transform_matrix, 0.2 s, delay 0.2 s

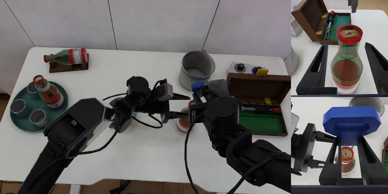R 351 -149 256, 89 16 -43, 19 -98 3, 23. L 364 -127 158, 5 -99 -14, -100 -5 0, 55. Camera 52 -4 790, 48 2 -88, 4 -100 0
right matrix: 0.422 0.188 0.887 0.351 0.104 -0.982 0.158 -0.149 0.901 0.026 -0.434 0.256; gripper: 0.023
left matrix: 0.004 -0.999 0.047 0.364 -0.141 -0.047 -0.989 -0.127 0.990 -0.002 -0.141 0.158; gripper: 0.055

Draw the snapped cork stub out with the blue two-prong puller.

right gripper: 0.000
left matrix: 0.014 -0.999 0.041 0.363 -0.143 -0.042 -0.989 -0.142 0.990 0.008 -0.143 0.155; gripper: 0.016
